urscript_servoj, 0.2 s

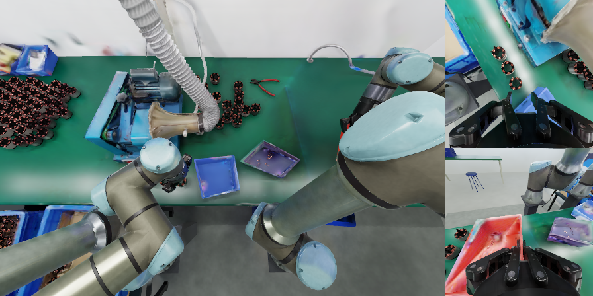R joints 51 -65 88 -73 -105 -17, 387 -481 148, -65 20 -73, 27 96 2, 6. L joints 38 -120 143 -112 -87 68, 265 157 123, 4 6 -100, 87 -49 0, 50. Camera 150 6 788, 32 0 -95, 0 -100 0
servoj([0.8888, -1.1378, 1.5445, -1.2778, -1.8364, -0.3016]) # right
rq_move(236) # right
servoj([0.6626, -2.1004, 2.5014, -1.9506, -1.5113, 1.1897]) # left
rq_move(109) # left

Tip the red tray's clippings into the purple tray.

servoj([0.9490, -1.2670, 1.6366, -1.2980, -1.6932, -0.3982]) # right
rq_move(255) # right
rq_move(108) # left
